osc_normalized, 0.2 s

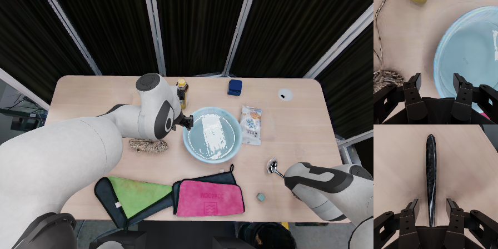R 314 -495 27, 0 0 -100, -78 63 0, 43. L 511 15 139, -1 -26 -97, -1 -97 26, 52. Camera 215 -20 912, 37 2 -93, 6 -100 1

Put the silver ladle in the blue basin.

[0.000, -0.001, -0.005, 0.000, 0.000, 0.000, -0.02, 0.000, 0.000, 0.000, 0.000, 0.000, 0.000, -0.22]
